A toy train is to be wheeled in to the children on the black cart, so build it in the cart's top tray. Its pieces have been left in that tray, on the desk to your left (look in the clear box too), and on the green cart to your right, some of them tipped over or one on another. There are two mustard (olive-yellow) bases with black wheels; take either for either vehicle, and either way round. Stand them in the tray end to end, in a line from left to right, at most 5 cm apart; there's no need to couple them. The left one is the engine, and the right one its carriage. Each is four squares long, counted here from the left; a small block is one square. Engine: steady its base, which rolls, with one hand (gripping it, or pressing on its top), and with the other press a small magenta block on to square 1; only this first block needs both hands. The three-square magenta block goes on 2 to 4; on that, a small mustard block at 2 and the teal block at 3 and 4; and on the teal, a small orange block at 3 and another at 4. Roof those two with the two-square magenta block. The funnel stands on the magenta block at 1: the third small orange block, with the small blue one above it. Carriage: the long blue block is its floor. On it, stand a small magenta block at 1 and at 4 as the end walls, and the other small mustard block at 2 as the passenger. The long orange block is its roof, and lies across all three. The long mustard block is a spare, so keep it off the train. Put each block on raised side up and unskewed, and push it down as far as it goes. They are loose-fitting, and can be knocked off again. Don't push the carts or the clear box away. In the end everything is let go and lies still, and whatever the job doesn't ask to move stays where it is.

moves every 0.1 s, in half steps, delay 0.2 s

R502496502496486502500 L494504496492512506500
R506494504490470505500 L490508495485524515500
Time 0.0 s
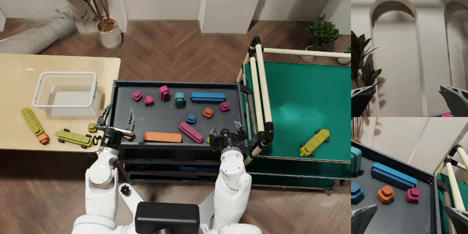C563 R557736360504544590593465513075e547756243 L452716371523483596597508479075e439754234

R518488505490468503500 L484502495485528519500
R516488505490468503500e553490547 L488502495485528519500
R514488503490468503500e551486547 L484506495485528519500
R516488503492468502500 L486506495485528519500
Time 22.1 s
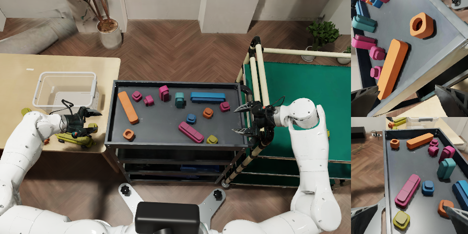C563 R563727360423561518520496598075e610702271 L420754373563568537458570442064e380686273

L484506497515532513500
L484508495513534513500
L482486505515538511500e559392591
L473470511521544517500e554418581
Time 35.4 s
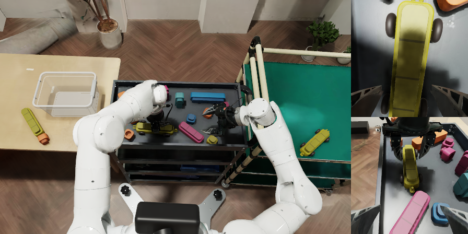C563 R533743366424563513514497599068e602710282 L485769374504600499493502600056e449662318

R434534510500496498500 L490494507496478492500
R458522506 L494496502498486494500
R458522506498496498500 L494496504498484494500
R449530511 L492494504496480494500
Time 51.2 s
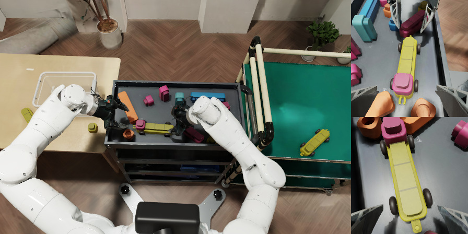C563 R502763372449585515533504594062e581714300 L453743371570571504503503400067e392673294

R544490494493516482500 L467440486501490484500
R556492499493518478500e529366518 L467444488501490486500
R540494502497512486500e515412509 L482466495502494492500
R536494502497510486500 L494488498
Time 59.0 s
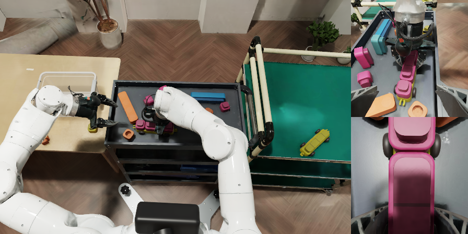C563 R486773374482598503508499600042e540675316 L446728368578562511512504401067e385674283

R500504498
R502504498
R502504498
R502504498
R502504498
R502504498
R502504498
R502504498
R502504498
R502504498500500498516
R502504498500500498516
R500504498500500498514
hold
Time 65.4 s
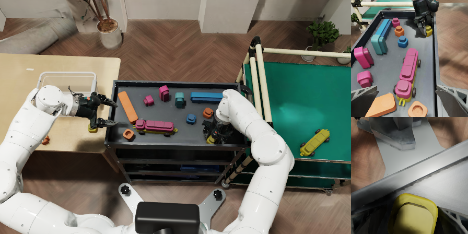C563 R549781358485594470411499545049e577682310 L446728368578562511512504401067e385674283

R498498502500500502460
R498498502500500500460
R492466504500504500490
R486432505500508502490
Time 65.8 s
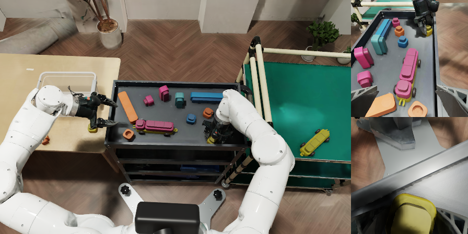C563 R549780359484594471410499545044e577681309 L446728368578562511512504401067e385674283

R455420522502522502490
R425430528500532502490
R421448524500526502490
R435462520502522500490
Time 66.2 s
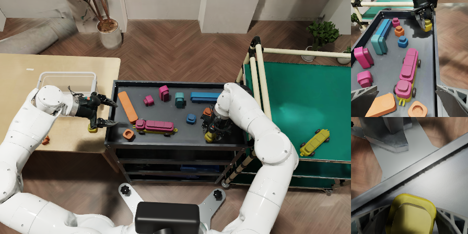C563 R543768361480594472417499556044e577675309 L446728368578562511512504401067e385674283

R437470515502520500490
R456480510500510502490
R456482510500512502490
R445480513500520500490
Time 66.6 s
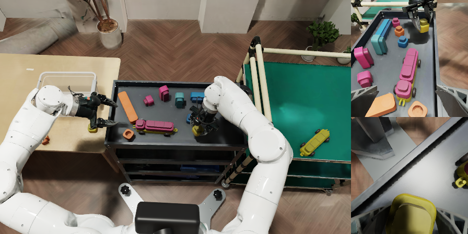C563 R529761364476594476427499568044e572672311 L446728368578562511512504401067e385674283

R429474514502518502490
R456482510502510502490
R456486508500512502490
R441484513500518500490
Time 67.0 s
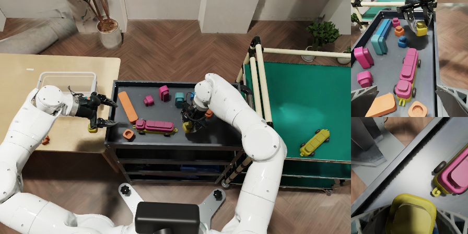C563 R518757367473594479435498576044e567670312 L446728368578562511512504401067e385674283

R427480514500518502490
R456486510500512502490
R457494512502514502490
R441496515502520500490
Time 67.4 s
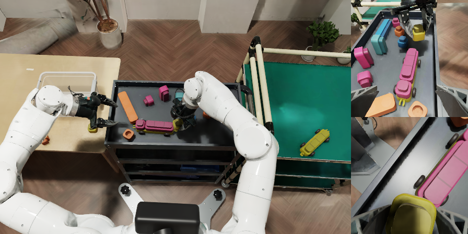C563 R507754368471594482444499583044e561670314 L446728368578562511512504401067e385674283

R426496510500518500490
R454498508500512502490
R456504510500514502490
R445508515500520500490
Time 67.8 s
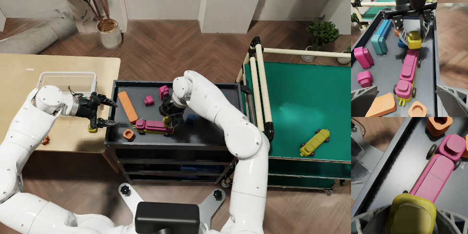C563 R495753371469594486455498589044e555671315 L446728368578562511512504401067e385674283

R434508510500518500490
R454504510500516502490
R466510510500514502490e484522503
R472514508500514500490e486524503
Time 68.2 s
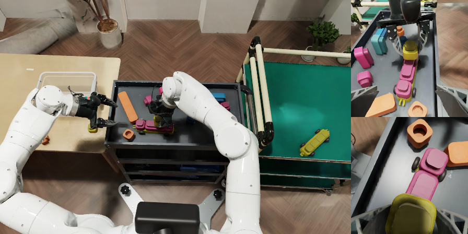C563 R484755373467594490467498594044e548673316 L446728368578562511512504401067e385674283

R472516504500510500490
R480512505500508500490
R486510505500508502490
R486506505500508502490
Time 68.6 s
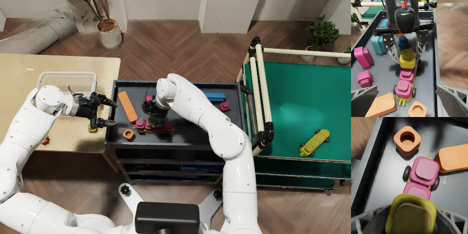C563 R479757374467594493475498597044e545676317 L446728368578562511512504401067e385674283

R488506501
R488506501500504500490
R490506503500506500490
R488506503500506500490
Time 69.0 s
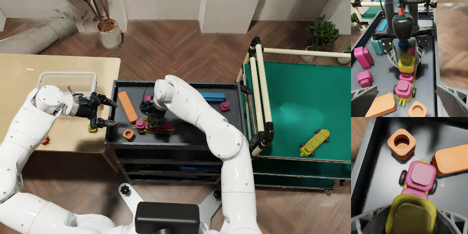C563 R476759374466594494479498598044e543678317 L446728368578562511512504401067e385674283

R492504502
R496502502
hold
hold
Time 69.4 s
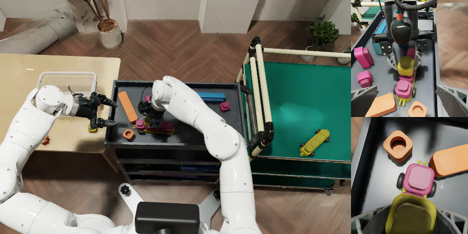C563 R475760375466594495482498598044e542679317 L446728368578562511512504401067e385674283

hold
R496504500498500504490
R496510498496502508490
R498516498
R502518502
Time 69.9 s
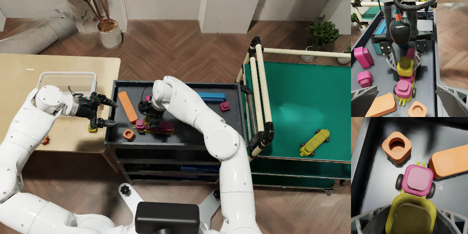C563 R474760375464593495482499598044e542679317 L446728368578562511512504401067e385674283

R500516502
R502510502
R502510502
R502512502
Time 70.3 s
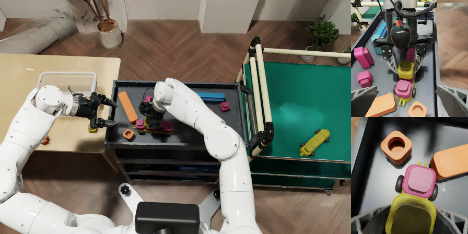C563 R474763375462592494483499599044e542682317 L446728368578562511512504401067e385674283

R502516500
R502514502
R502512502
R504508500
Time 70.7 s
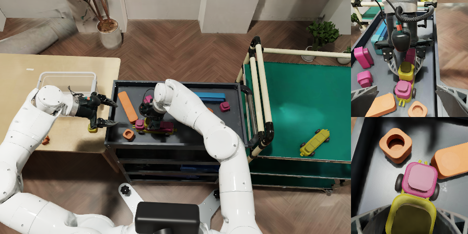C563 R474765375462592494483499599044e542683317 L446728368578562511512504401067e385674283

R504508500
R504508500
R504506500
R504506498
R504506498
R504506500
R504506500
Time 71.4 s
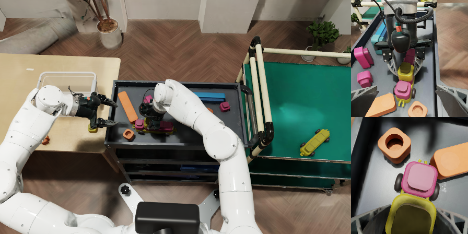C563 R474766375462592495483499599044e541683317 L446728368578562511512504401067e385674283

R504506500
R504506500
R504506498
R504506498
R504506500
R504506500500500498518
R504506500500500498518
R504506500500500498515
